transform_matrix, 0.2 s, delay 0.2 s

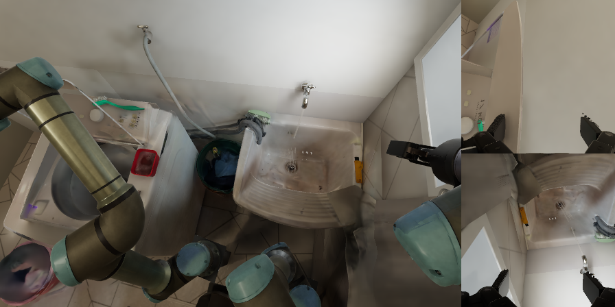R 387 -264 1038, 46 3 -89, -1 100 3, 87. L 344 847 1078, 56 60 -57, 66 10 75, 87. Camera 98 -8 1525, 34 22 -92, 33 -94 -10
right matrix: -0.887 -0.009 0.462 0.387 0.005 1.000 0.028 -0.264 -0.462 0.027 -0.886 1.038; gripper: 0.087
left matrix: -0.506 0.657 0.558 0.344 0.791 0.096 0.605 0.847 0.344 0.747 -0.568 1.078; gripper: 0.087

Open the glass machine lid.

right gripper: 0.088
left matrix: -0.507 0.659 0.555 0.346 0.790 0.099 0.605 0.849 0.343 0.746 -0.571 1.074; gripper: 0.088
